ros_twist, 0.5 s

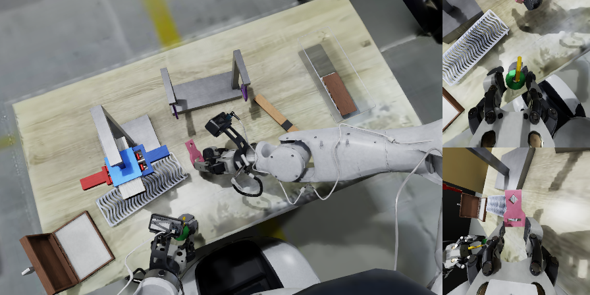R 414 -45 68, 42 74 -52, 35 -66 -67, 40. L 276 69 69, 58 -41 -70, -57 -82 1, 44. Camera 219 -15 908, 24 -11 -96, -40 -91 0

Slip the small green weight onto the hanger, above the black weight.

right_twist: {linear: {x: 0.000, y: 0.000, z: 0.000}, angular: {x: 0.00, y: 0.00, z: 0.00}}
right_gripper: {position: 0.000}
left_twist: {linear: {x: 0.018, y: -0.023, z: 0.001}, angular: {x: 0.00, y: 0.00, z: 0.00}}
left_gripper: {position: 0.000}
